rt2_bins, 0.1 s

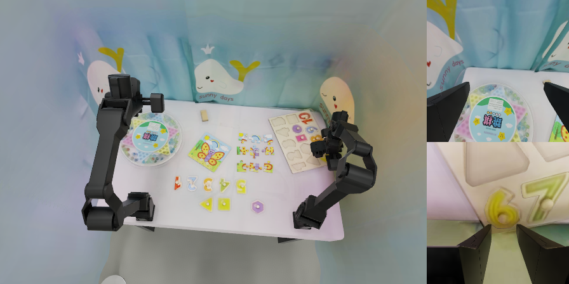R 280 -468 37, 0 -35 -94, 100 0 0, 29. L 351 316 299, 78 2 -62, 2 -100 -1, 86. Camera -149 42 953, 46 1 -89, 5 -100 1

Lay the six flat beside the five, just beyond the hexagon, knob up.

0 128 127 125 128 128 128 171 128 128 128 128 128 128 0
